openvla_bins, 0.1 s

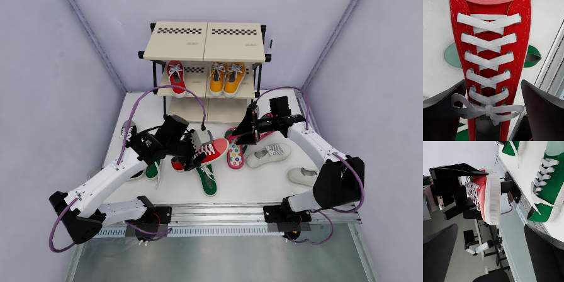R 103 -15 715, -96 13 25, 28 40 87, 88. L -61 63 704, 63 16 76, 36 81 -47, 71. Camera 849, -1 -50 -86

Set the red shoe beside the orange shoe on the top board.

122 132 127 129 128 128 255 128 127 127 129 129 128 88
